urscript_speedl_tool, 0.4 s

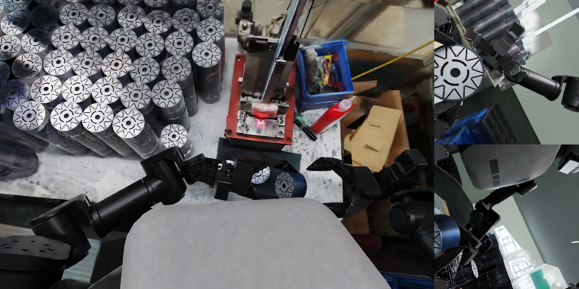R 220 633 74, -97 -22 -3, -11 36 93, 92. L 196 695 79, 98 8 -20, -22 46 -86, 74. Camera 849, 0 96 27, 100 0 0

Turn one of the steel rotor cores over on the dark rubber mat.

speedl(in_tool([0.021, -0.008, -0.026, -0.01, -0.06, -0.12]), a=5) # right
rq_move(0) # right
speedl(in_tool([-0.050, 0.021, 0.007, -0.19, -0.29, -0.04]), a=5) # left
rq_move(96) # left
